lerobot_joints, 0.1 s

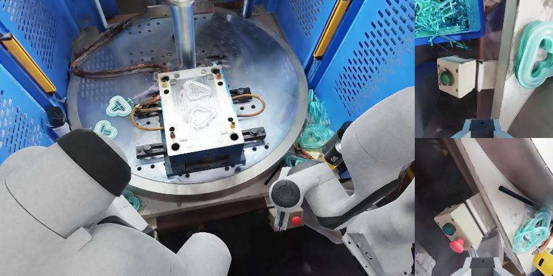R joints 54 11 -1 -163 -45 154 87, 176 -82 31, 12 -35 -93, 80 -52 30, 0. L joints 42 19 -10 -160 -86 162 77, 230 451 -3, 19 -32 -93, 98 -2 21, 0. Camera 16 252 919, 46 -14 -88, -28 -96 0
{"right_j1.pos": 54.4, "right_j2.pos": 11.1, "right_j3.pos": -1.0, "right_j4.pos": -162.6, "right_j5.pos": -44.8, "right_j6.pos": 154.4, "right_j7.pos": 87.1, "right_grip.pos": 0, "left_j1.pos": 42.5, "left_j2.pos": 19.3, "left_j3.pos": -10.2, "left_j4.pos": -160.3, "left_j5.pos": -86.1, "left_j6.pos": 161.7, "left_j7.pos": 76.6, "left_grip.pos": 0}

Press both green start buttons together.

{"right_j1.pos": 66.6, "right_j2.pos": 30.8, "right_j3.pos": -4.5, "right_j4.pos": -156.7, "right_j5.pos": -65.7, "right_j6.pos": 161.1, "right_j7.pos": 110.0, "right_grip.pos": 0, "left_j1.pos": 48.5, "left_j2.pos": 34.9, "left_j3.pos": -5.0, "left_j4.pos": -155.9, "left_j5.pos": -96.3, "left_j6.pos": 159.2, "left_j7.pos": 102.8, "left_grip.pos": 0}
